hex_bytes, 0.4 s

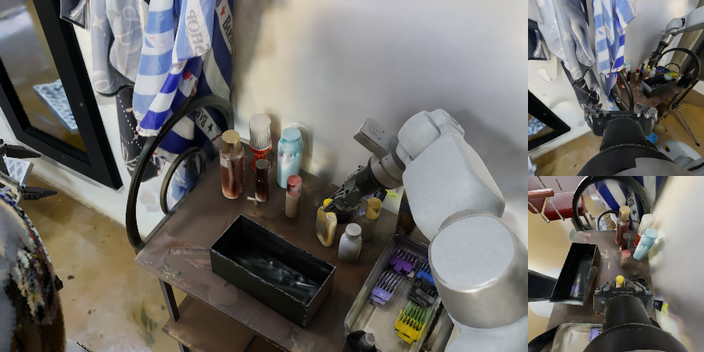R 132 829 642, -43 87 25, 50 0 86, 23. L -397 714 628, 68 59 43, 52 3 -85, 102. Camera 947, 0 75 66, 100 0 0

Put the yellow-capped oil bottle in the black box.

92F7605887097F49C5ECC800800800800800800000
